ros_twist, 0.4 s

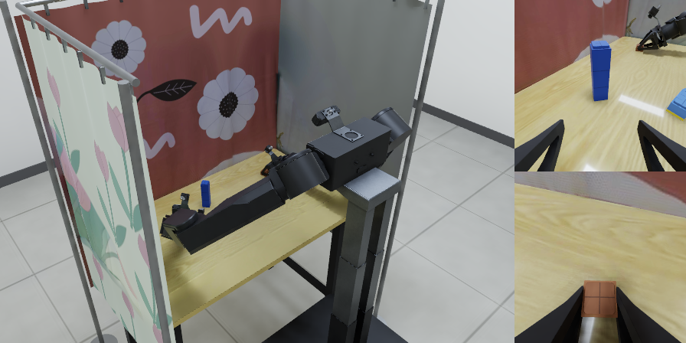R 600 -183 17, 76 22 -61, 28 -96 0, 30. L 508 265 79, 54 -80 -24, -83 -56 0, 75. Camera -789 1011 1269, 64 -52 -56, -64 -77 0

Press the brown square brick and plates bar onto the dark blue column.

right_twist: {linear: {x: 0.000, y: -0.004, z: 0.017}, angular: {x: 0.00, y: 0.03, z: 0.01}}
right_gripper: {position: 0.000}
left_twist: {linear: {x: 0.000, y: 0.000, z: 0.000}, angular: {x: 0.00, y: 0.00, z: 0.00}}
left_gripper: {position: 0.077}
